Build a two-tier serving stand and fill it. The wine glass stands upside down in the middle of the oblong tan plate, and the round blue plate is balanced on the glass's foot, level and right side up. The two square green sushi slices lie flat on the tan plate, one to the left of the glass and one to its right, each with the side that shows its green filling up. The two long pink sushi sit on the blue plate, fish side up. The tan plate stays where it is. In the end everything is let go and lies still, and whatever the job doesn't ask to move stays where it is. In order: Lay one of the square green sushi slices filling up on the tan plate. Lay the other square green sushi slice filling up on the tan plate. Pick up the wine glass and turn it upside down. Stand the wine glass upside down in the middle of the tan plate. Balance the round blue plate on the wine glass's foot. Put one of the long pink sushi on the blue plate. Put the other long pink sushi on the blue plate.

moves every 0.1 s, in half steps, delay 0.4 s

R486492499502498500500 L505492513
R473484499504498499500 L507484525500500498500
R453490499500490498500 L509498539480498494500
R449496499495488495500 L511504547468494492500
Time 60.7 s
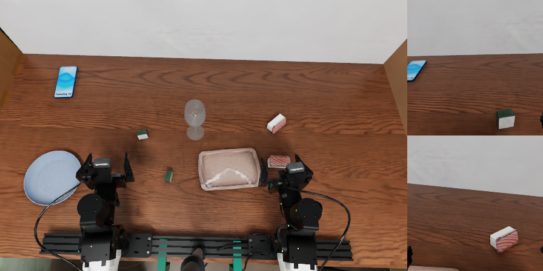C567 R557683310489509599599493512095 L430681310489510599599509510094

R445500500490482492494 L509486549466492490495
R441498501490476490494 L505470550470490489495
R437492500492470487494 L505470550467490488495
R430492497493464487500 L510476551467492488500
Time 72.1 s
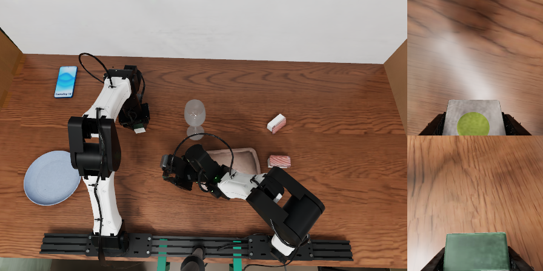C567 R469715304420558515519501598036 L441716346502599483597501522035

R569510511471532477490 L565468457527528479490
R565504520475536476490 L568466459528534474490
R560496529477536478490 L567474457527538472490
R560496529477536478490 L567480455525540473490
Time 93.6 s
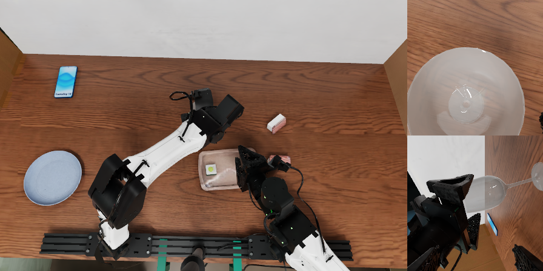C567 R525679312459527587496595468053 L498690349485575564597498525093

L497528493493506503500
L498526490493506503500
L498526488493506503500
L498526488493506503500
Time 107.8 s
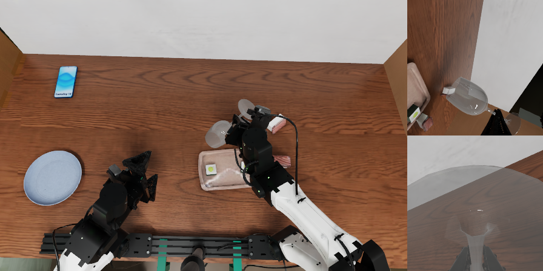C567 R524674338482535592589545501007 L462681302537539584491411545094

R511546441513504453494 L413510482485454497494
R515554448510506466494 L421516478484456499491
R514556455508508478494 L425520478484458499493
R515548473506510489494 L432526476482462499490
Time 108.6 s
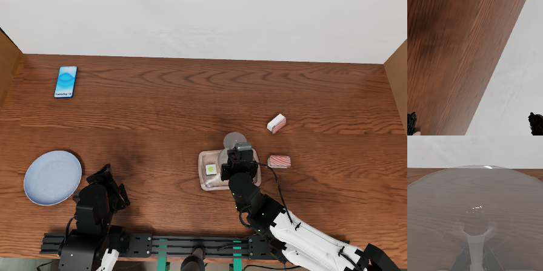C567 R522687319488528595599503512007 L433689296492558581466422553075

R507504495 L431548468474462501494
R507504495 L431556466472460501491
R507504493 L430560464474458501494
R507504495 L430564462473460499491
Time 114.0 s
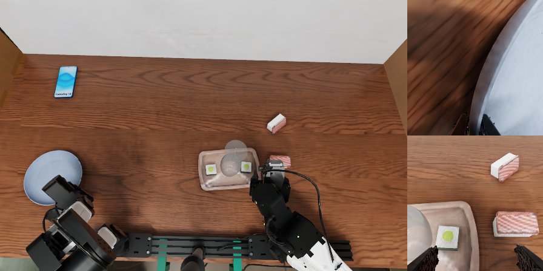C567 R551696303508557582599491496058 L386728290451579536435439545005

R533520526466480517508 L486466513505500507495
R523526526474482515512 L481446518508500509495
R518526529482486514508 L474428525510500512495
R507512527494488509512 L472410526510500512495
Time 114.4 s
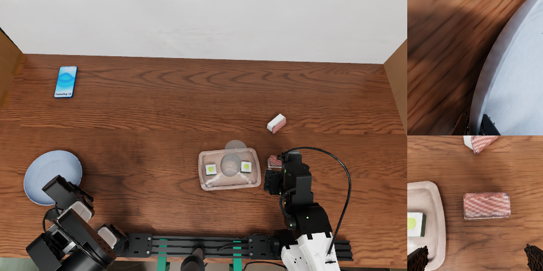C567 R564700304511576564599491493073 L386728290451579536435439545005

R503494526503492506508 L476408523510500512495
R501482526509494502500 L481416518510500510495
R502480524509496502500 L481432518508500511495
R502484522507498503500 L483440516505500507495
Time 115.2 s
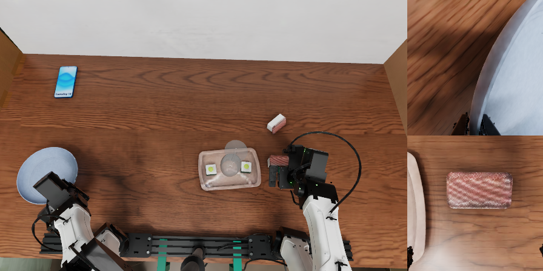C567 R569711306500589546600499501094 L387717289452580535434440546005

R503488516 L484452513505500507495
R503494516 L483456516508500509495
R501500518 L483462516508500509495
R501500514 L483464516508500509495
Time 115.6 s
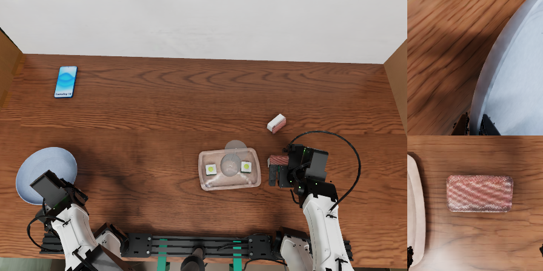C567 R569711307500588547600499501094 L388714288453582534433442547005

R501500508 L483466516508500509495
R501498506 L483466516508500509495
R501498506 L486472511505500507495
R501498506 L491482508
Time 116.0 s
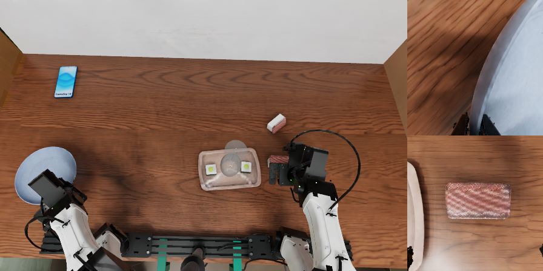C567 R570711309500587548600499501094 L388712288453582534433443547005

R501498506 L494492503
R501496504
R499496504
R499496504
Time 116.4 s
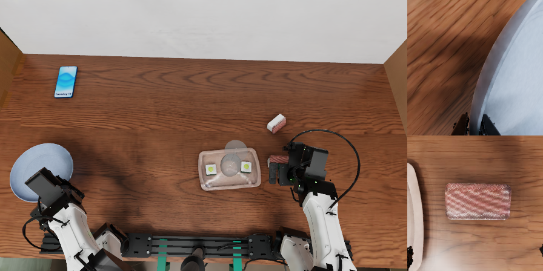C567 R570711309500588548600499501094 L386709290451580536435440545005

R499496504
R499496504
R501496504
R501496504
R501500514498502500500 L513492504
R501504526496504499500 L526486507502502500495
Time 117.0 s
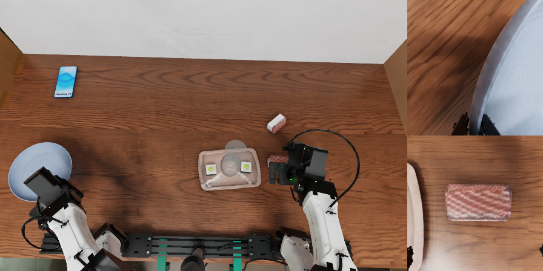C567 R570711310500588548600499501094 L386708290451579536435439545005

R505522538486508499500 L547476511502506502495
R508536543479510498500 L562470515502512502495
R509554535475512497500 L568468516502522502495
R509562525479512496500 L568466514502528502495
R509556517487508494500 L570468515500536502495
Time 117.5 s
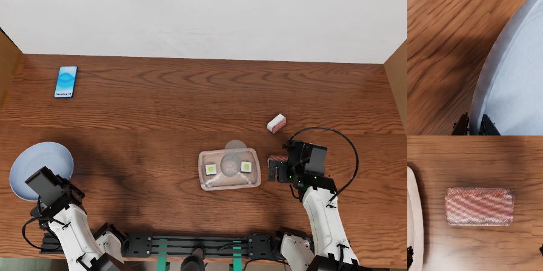C567 R569713312499589546600501501094 L388707290452580537436439547005

R508550513493506495500 L574468516500542502495
R510534512497504494500 L579468518500548502495
R509528506 L581468517500550500495
R508518500 L583472517500552500495
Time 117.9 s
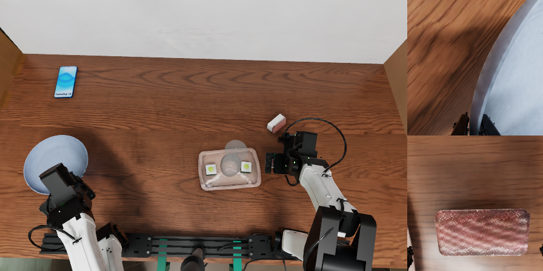C567 R569722317499594534600503497094 L400702292457579543443439555005

R507510497 L583472517500552500495
R507504497 L585472517500554500495
R507502497 L584472515498552498495
R507504497 L586472512498552498495
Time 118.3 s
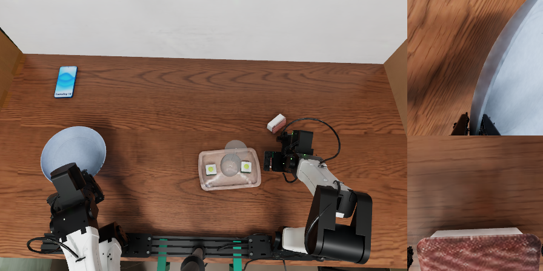C567 R570728320499594534600503495094 L412695294468578553459438567005

R507502497 L586472512498552498495
R506502497 L585476510498552498495
R504502497 L585478508496552499495
R500502498500500500471 L585480508496552499495
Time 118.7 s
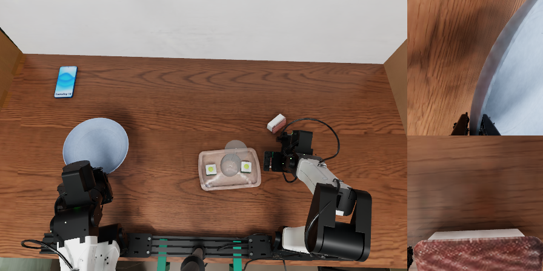C567 R570728320499594533600502495094 L425690297484578560480438575005

R498502498500500500471 L585478508496550501495
R498502498500500500486 L587478508496550501495
R497504496498500500491 L585478506496550501495
R497504496500500500491 L585478506496552501495
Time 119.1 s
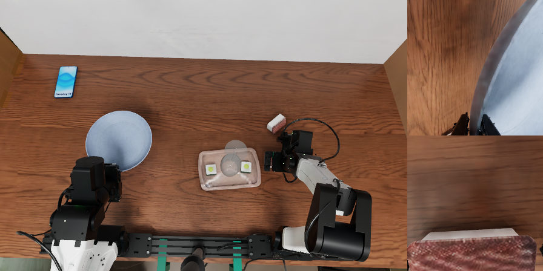C567 R571728320502594533600500495087 L438684299501577563501437577005

R497504496500500500491 L587478506498554500495
R497504496 L591478505498554500495
R497504496 L590478503498556500495
R501488504502500502490 L590478501498556500495
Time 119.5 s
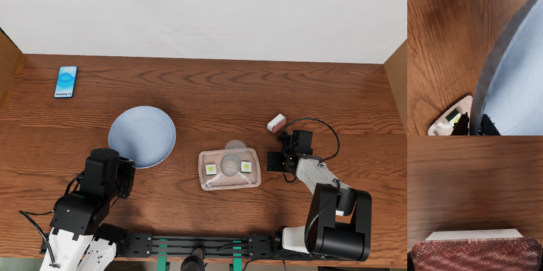C567 R571728320502594533600500494075 L451679302517578560522437575005

R504472509506500501490 L591478499498556500495
R505452513508500500490 L593480499498558498495
R505434515510500500490 L593482499498558498495
R504410520512498500490 L593480499498558498495
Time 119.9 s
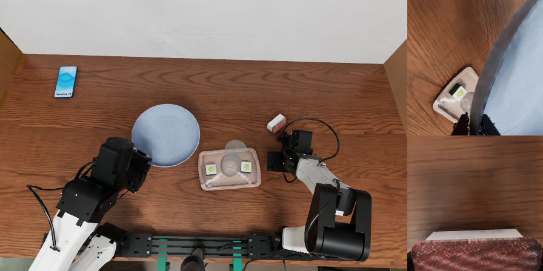C567 R571728320502594533600500494075 L463675304531579553541439567005

R501398518510498500490 L595480496500560498495
R500400512506498501490 L595482494500560498495
R500408512506500501490 L594486492500558498495
R503434514508500500490 L596494492498554498495
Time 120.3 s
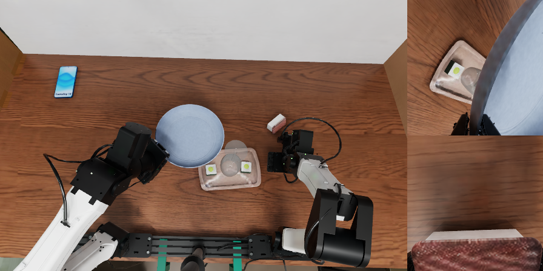C567 R571725318502595531600500494075 L476672306543580541559441555005

R503454516510500500490 L592502491496548499495
R503468514508500500490 L567506487496534499495
R502470512506500501490 L550520486496524499495
R502470512508500500490 L541528488496516499495
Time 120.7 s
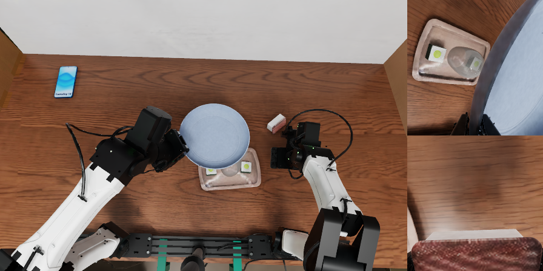C567 R571714318501596529600500494075 L490668309552580530571440536005

R503472514508500500490 L539534491496514499495
R502476512508498500490 L528542485492510501495
R501484508 L517546481490508502495
R500492502 L510550478490506502495
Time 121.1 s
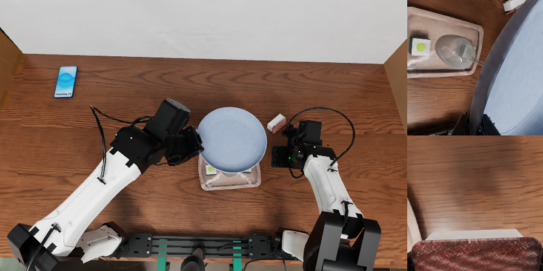C567 R571712318502595530600500494075 L499668310556580522576440525005

L505550475489506504495
L505542475489506504496
L505534475488506502495
L505532475488506502495
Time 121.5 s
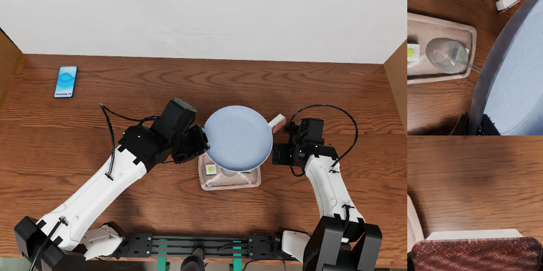C567 R571709320502594533600500494075 L503670311558579522575438522005

L505532475488506502495
L506532477490506502495
L506524480492506501495
L506514487494504501495
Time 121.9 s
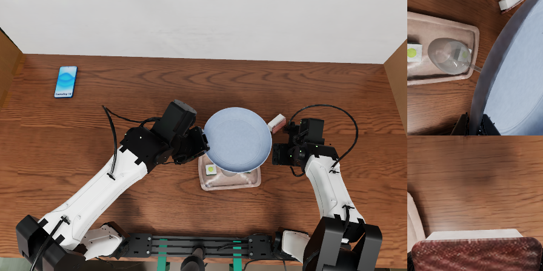C567 R571709320501594533600500495075 L503672311558579522576439522005

L503506493
L502510498
L500512498
L500514500
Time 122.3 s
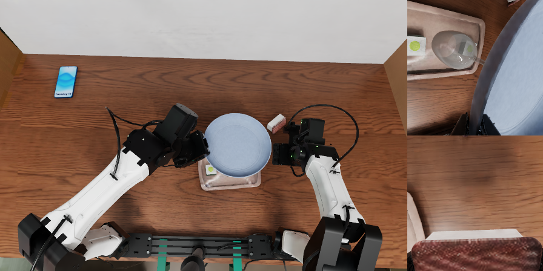C567 R571709320501594533600500496075 L503675309557580518577440523005

L500512500
L500512500
L500512500
L500508500
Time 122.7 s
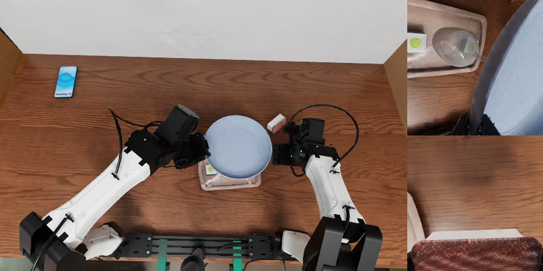C567 R571709320501594533600500496075 L503676308557580516577440523005

L498506500
L496506501
L496506501
L496506501
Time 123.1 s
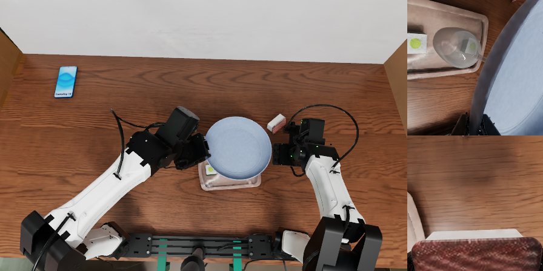C567 R571709320501594533600500496075 L504678308558580516577440523005

L496506501
L496506501
L496506501
L496504501
L496504501
L496504501
L496504501
L496504501
R504478499 L498504498500498502514
R510456500502502500490 L498504498500500502507
R513430506506502499490 L498500500500500500540
R511418506508502499490 L503490504502500498535
R507420505508500500490 L503490504502500498519
R500420502510504500490 L503490504
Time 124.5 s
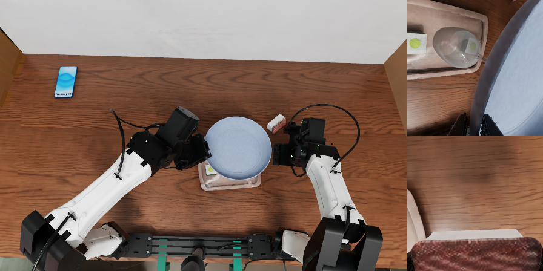C567 R571707319501595532600500495075 L504679308557580516577440523011

R494420499510508500490 L503490504
R492420500510512500490 L503490504
R482422499509516502490 L503490504
R473424497507520503490 L503490504
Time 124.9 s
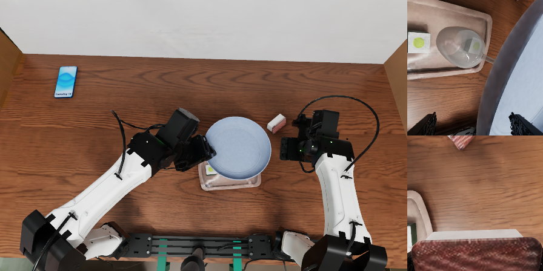C567 R573693319502594535600500493075 L503680308557581515577441523049

R467428498506522501490 L503490504
R457432498506526501490 L498468509507498495500
R444436496504528501490 L492446512513496492500
R438450495500528500490 L479434508513496493500
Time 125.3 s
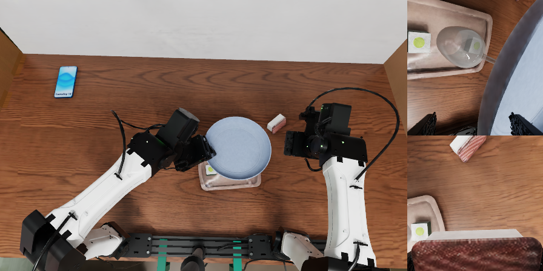C567 R571679318503592539599502488075 L503680308557581515577441523049

R441462501500530500490 L467428500511498494500
R442480507496530499490 L450436503514496499500
R439492510493530497490 L438446504519496505500
R435500512493528497490 L425466510525494512500
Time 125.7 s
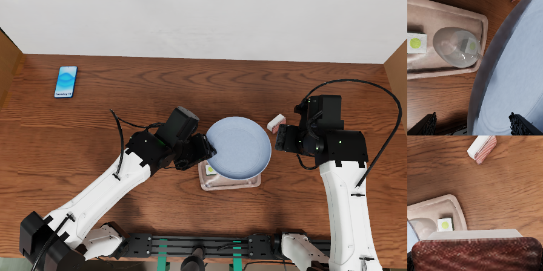C567 R561667317504591541598504482075 L503676308558580516577440522049

R436502514493528497490 L416482520530494517500
R436508518493526497490 L411496527532492520500
R433514521495526497490 L408514528531494523500
R435526522495524495490 L406528528527494525505
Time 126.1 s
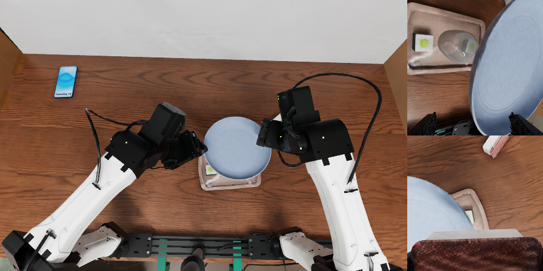C567 R549661316506592538597504475075 L495668307556580521577440522049

R435536524495524495490 L408530532528494527505
R455552523497522493490 L413534533530494527511
R471562518499518492490 L416536530527496525508
R488552512500514492490 L438534518518498521500
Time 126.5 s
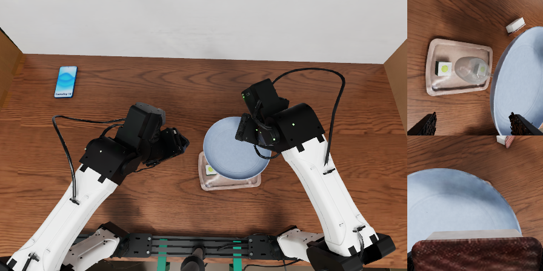C567 R536661317507594534595504468075 L482665311549579537580442517050

R499556504496510489490 L450534516512500518509
R503556504496508489490 L456534514511500516509
R503552504496504489490 L461530511508500513500
R504540499496504489490 L470526504504500511508
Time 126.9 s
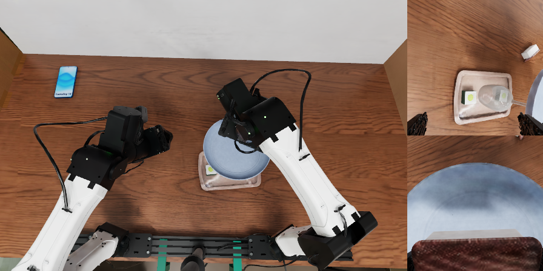C567 R528665320509594533592505461075 L470668317538577551585449513062

R504530499496502491490 L476522502503500507508
R504528501498502490490 L476522504503500506512
R504528501496502491490 L476522502501500506509
R504526499496502491490 L478522502501502504513
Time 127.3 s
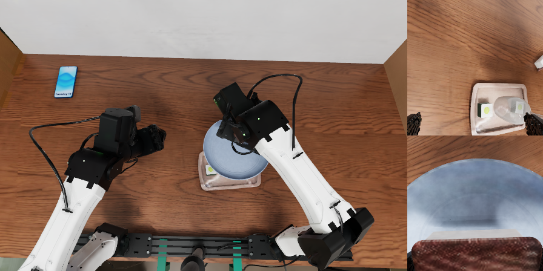C567 R528670320510594532591504458075 L464670320533576556588454510072

R502520500498502490490 L478522502501502504509
R502516502499502492490 L484522499
R503510504 L493520495
R501508504 L499518494
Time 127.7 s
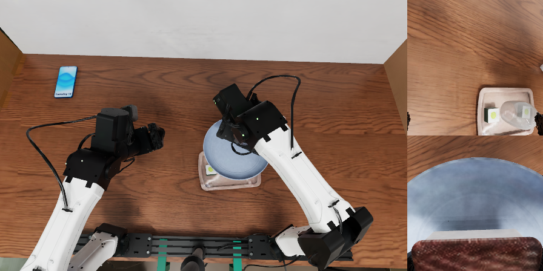C567 R528671320511594531591503458075 L461671321531575558589456510088

R500510502 L499518494
R500512500 L499518494
R500512498 L499518494
R500510498 L499512496
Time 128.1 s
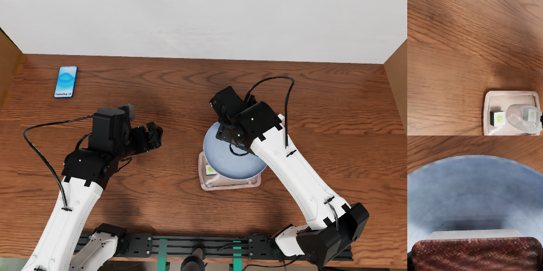C567 R528673320515594530590500457075 L459672322529576559590458510094

R500510498 L500504498
R500506498
hold
R500496498
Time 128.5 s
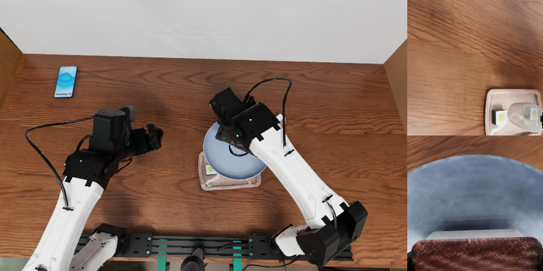C567 R528675320515594530590499457075 L459674321530576558590458510094

R500496498
R500496498
R500496498
R500496498
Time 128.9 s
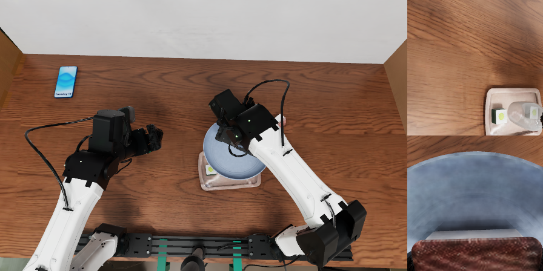C567 R528677320515594530590499457075 L459674321530576558590457509094

R500496498
R500496498
R500496498
R500496498
R500496498
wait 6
R500500500500500502520
R500500498498500500520
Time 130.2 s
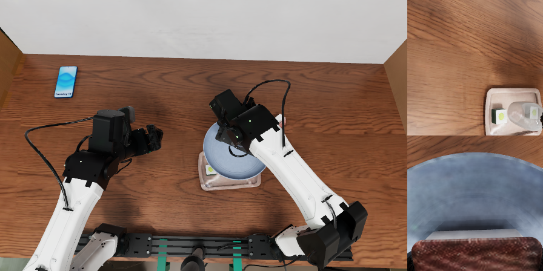C567 R528676320515594531590499457075 L459674321530576558590457509094

R500502498498500500514
R498502500
hold
hold
R497484507501500504500
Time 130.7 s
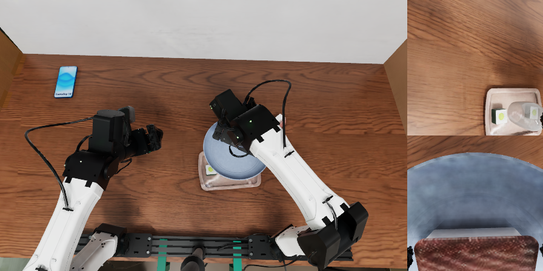C567 R528676320515594531590500457094 L459674321530576558590457509094

R498466511505500505500
R498444513505500505500
R498432513505498503500
R521436525
R541450535502494500500
R561476541498486498500
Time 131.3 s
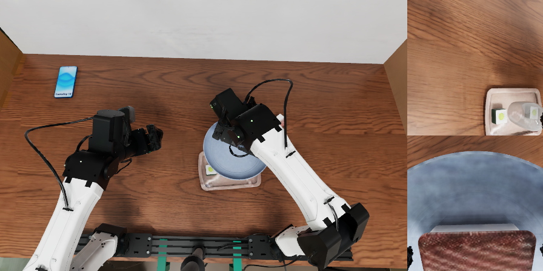C567 R528674320513594531590501457094 L459674321530576558590457509094

R567492540496474499500
R567506540496464499500
R562512539498458500500
R561522533500452502500
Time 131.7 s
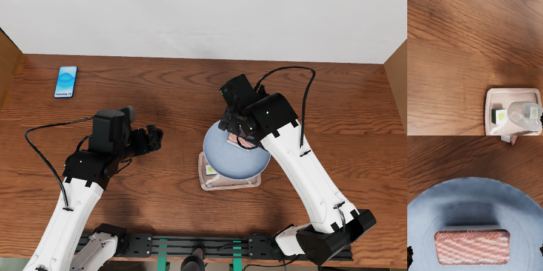C567 R532663322512594533590504456094 L459674321530576558590457509094

R562526527502450502500
R559528523505448503500
R557532520507448505500
R552540519509446504500
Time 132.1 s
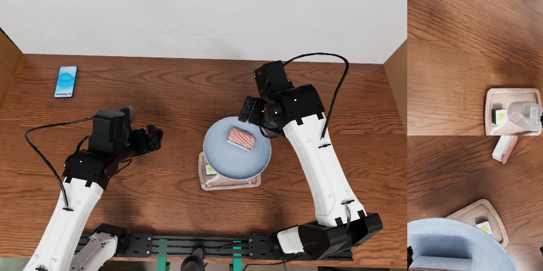C567 R545664330508594533594504466094 L459674321530576558590457509094

R548544517511446506500
R544548516513444506500
R543548514516444507500
R539552511518442507500
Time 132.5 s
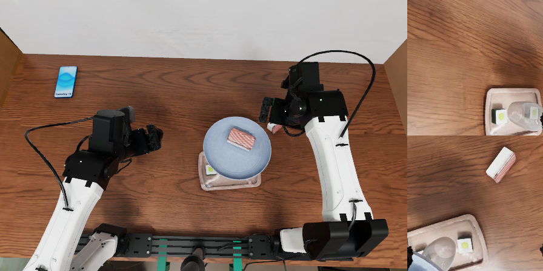C567 R557670335500593537598507483094 L459674321530576558590457509094

R537556511520442506500
R533564512522442506500
R533570514522442508500
R529576511522442508500
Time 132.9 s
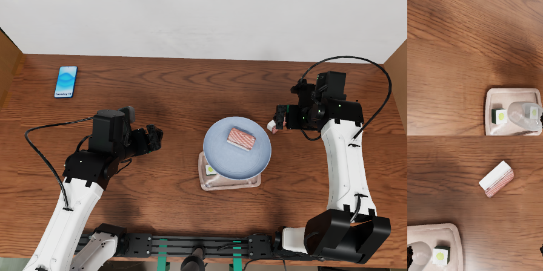C567 R568678338489590542599510505094 L459674321530576558590457509094

R527576513526442507500
R523576514527442505500
R521576514531444504500
R513572514529452503500
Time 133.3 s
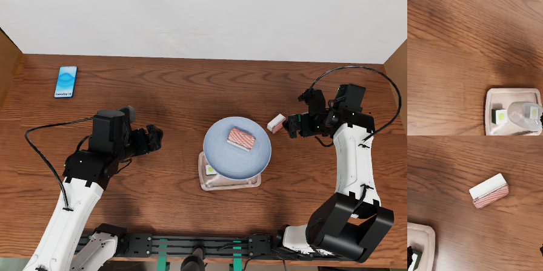C567 R576687341476585548595511528094 L459674321530576558590457509094

R505564513525460503500
R498554511521468502500
R497536505515478503500
R494532503509484504500
